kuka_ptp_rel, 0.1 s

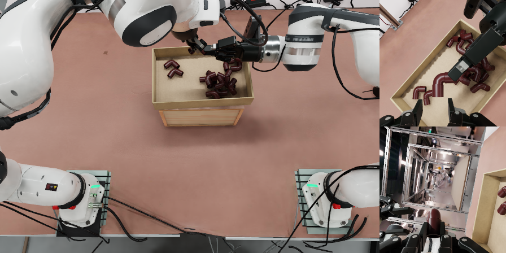R joints 15 2 18 -129 113 114 -57, 427 -13 405, 1 100 1, 15 0 -99, 22. L joints -7 1 -46 -96 12 110 -11, 409 45 466, 30 -9 -95, -70 -70 -15, 41. Camera -55 34 1047, 32 2 -95, -1 -100 -2

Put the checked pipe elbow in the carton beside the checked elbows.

R: PTP_REL {A1 0.04, A2 0.00, A3 -0.04, A4 0.00, A5 -0.01, A6 0.00, A7 -0.05}
R: GRIP(0.3)
L: GRIP(41.2)
